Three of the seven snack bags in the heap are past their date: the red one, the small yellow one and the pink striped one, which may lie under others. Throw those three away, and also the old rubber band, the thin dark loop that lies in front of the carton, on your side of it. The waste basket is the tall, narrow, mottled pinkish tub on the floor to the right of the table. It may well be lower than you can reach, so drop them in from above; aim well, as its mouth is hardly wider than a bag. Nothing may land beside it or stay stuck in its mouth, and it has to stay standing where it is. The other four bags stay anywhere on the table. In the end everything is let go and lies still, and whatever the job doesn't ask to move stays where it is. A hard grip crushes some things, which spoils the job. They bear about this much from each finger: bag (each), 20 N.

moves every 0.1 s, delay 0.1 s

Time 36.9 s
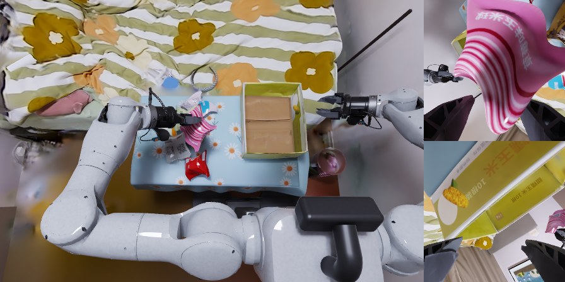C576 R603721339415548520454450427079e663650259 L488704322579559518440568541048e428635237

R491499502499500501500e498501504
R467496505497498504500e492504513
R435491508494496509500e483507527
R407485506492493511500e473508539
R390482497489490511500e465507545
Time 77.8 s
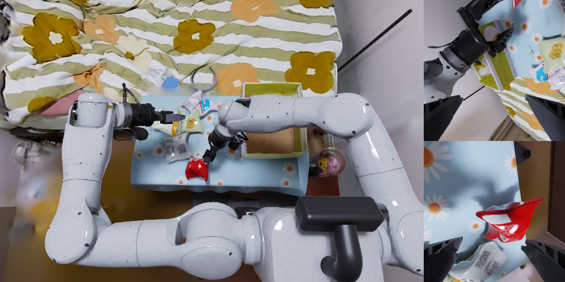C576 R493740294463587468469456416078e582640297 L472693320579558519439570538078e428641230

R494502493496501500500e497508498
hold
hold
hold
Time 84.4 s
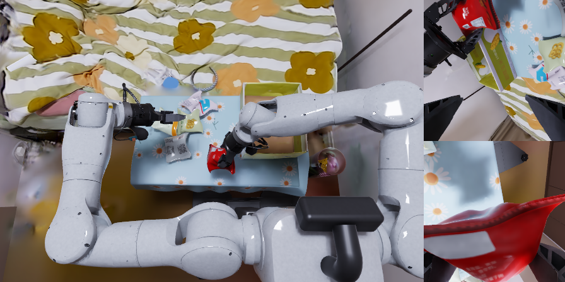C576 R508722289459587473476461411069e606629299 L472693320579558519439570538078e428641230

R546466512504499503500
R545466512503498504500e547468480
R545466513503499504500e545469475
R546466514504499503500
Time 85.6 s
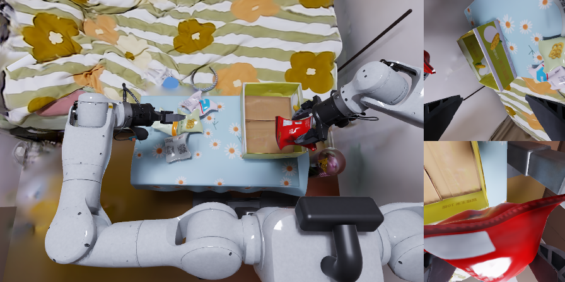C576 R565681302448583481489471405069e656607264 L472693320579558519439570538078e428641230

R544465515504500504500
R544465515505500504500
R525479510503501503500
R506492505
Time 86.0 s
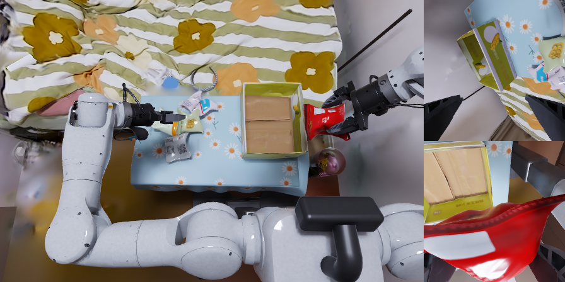C576 R582668307445582484492476403069e663609253 L472693320579558519439570538078e428641230

hold
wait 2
R501503503e499500502
R506513509498502499500e498501506
R513529517496505498500e495502513
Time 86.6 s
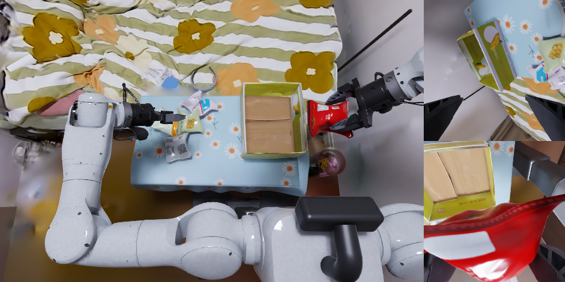C576 R583668309444581485491476403069e663610253 L472693320579558519439570538078e428641230

R520546524495507496500e493503519
R529562527493509494500e491506525
R538577526491510492500e488511530
R549592521491511489500e486516533
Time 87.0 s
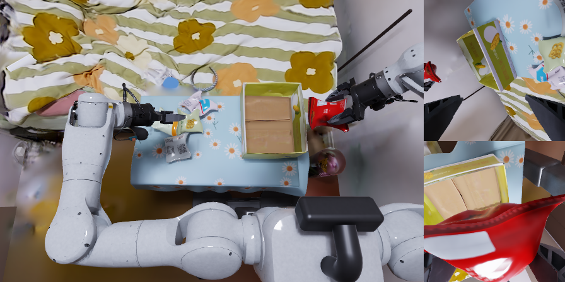C576 R593688320447583486479471407069e660612260 L472693320579558519439570538078e428641230

R559603512492510486500e485522535
R568609500492508483500e483529535
R576611489492505480500e481537535
R581607478493501479500e479543532
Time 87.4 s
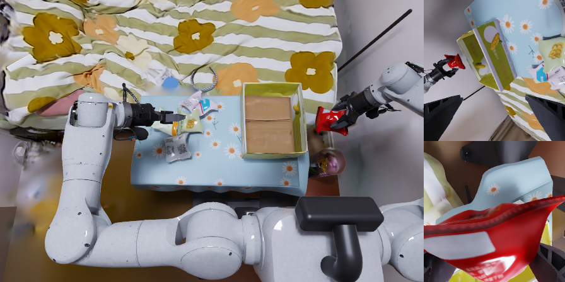C576 R618728325463592484461469413069e654621273 L472693320579558519439570538078e428641230

R583600471495497478500e478548527
R580590467495493479500e478553521
R572579466496488481500e477556515
R564569468498485483500e477556508
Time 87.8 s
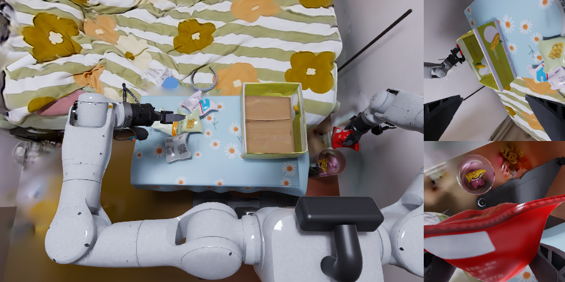C576 R651766316492597479458478412069e645640283 L472693320579558519439570538078e428641230

R551559471498483485500e478554502
R538551476498482489500e479551496
R524544481498482493500e481547492
R514537484499484495500e484540490
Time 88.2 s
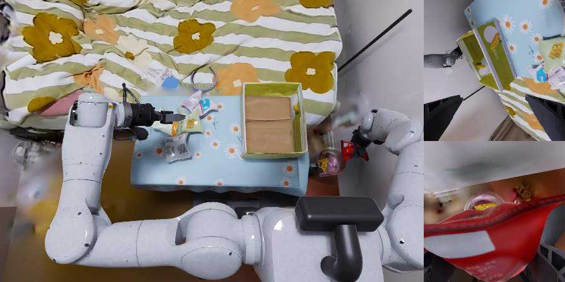C576 R671789308515597480477483404069e637660284 L472693320579558519439570538078e428641230

R505531488499486497500e486531490
R500523490499490498500e490523491
R498514494500494499500e494513495
R499506496e497506498
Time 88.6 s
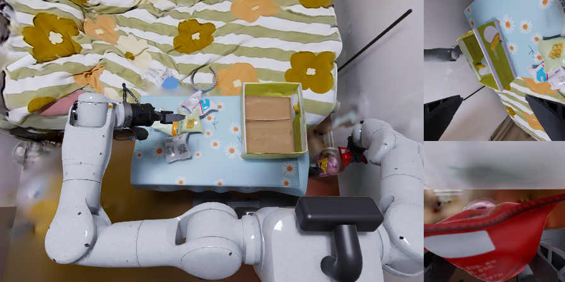C576 R673799304522596482493484402069e632671281 L472693320579558519439570538078e428641230

R499502499
hold
R498501499
hold
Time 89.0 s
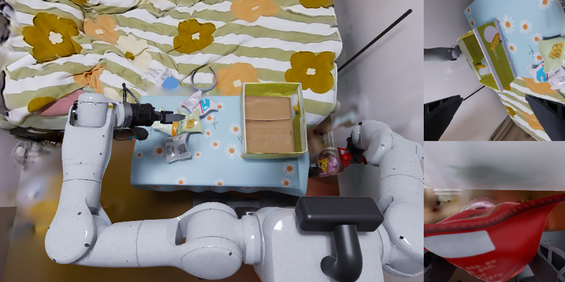C576 R673800304523596483494484402069e631672281 L472693320579558519439570538078e428641230

hold
hold
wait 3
R503504500500496499500e498505498
R509513500501484496500e495512494
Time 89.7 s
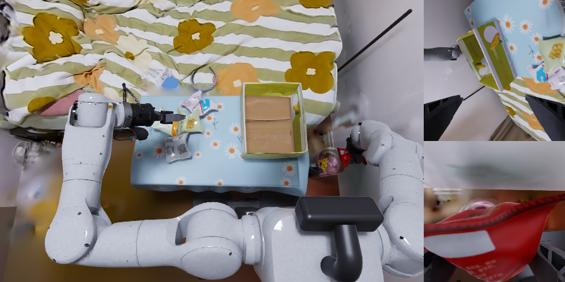C576 R673801304523596483495484401069e631673280 L472693320579558519439570538078e428641230

R509523498502472495500e492519490
R500529493501468498500e490522487
R492528491500470500500e490521487
R491520491499479501500e494514490
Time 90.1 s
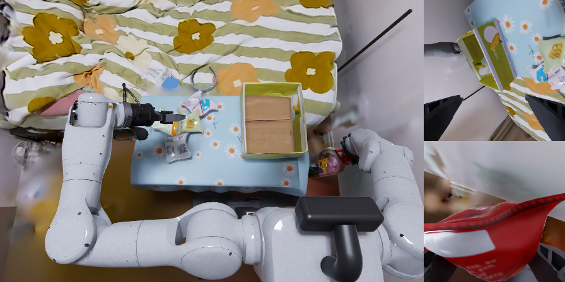C576 R675809305531595498533487407069e628679277 L472693320579558519439570538078e428641230

R495510494499491501500e498507495
R500503498
hold
hold
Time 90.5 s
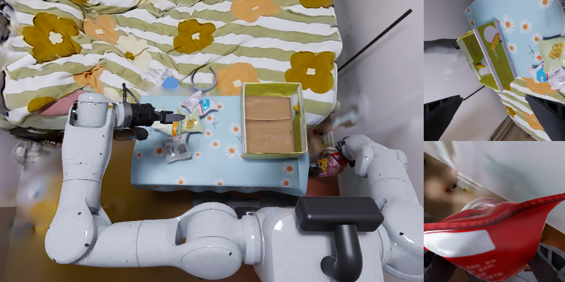C576 R673813303531595501545487412069e627682275 L472693320579558519439570538078e428641230

hold
R500500499500500500514
R500500499500500500511
R500500500500500500506
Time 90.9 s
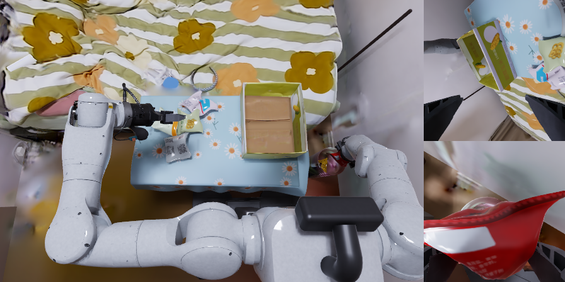C576 R673813303530595501545487412075e627682275 L472693320579558519439570538078e428641230

hold
hold
hold
hold
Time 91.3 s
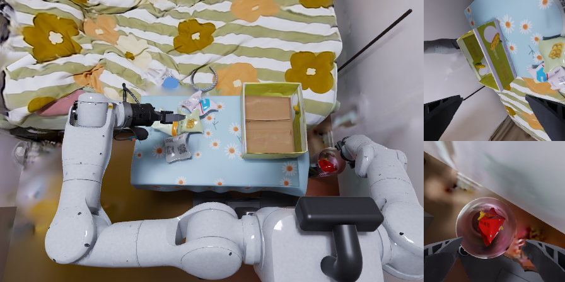C576 R673813303530595502545487412078e627682275 L472693320579558519439570538078e428641230

hold
hold
hold
R500480499
R500460499
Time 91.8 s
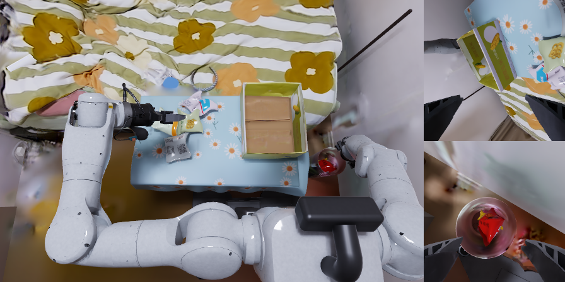C576 R673812302530595501546487412078e627679277 L472693320579558519439570538078e428641230

R502447505
R502447506
R502448504
R502448503
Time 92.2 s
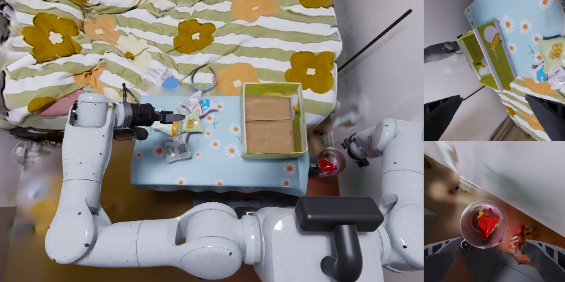C576 R672793302530595501546486412078e628658290 L472693320579558519439570538078e428641230

R502468503
R502489504
hold
hold
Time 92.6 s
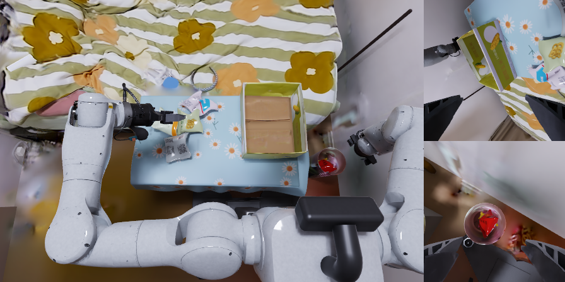C576 R672783303530595501545487412078e629647293 L472693320579558519439570538078e428641230

hold
hold
hold
hold
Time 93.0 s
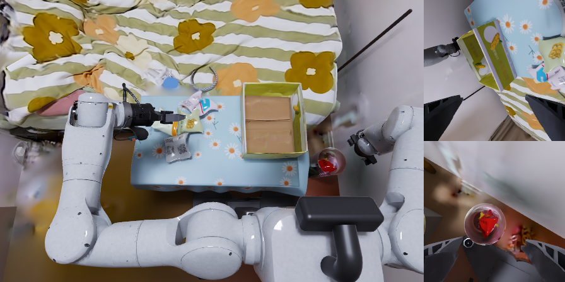C576 R673783303530595501545487412078e629647293 L472693320579558519439570538078e428641230

hold
hold
hold
hold
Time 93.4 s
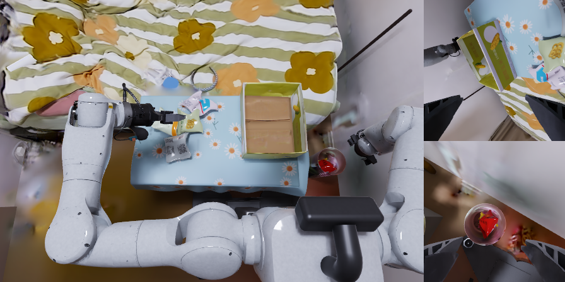C576 R673783303530595501545487412078e629647293 L472693320579558519439570538078e428641230

hold
hold
hold
hold
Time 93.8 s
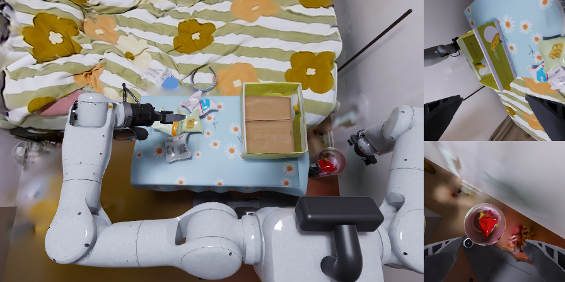C576 R673783303530595501545487412078e629647293 L472693320579558519439570538078e428641230

done
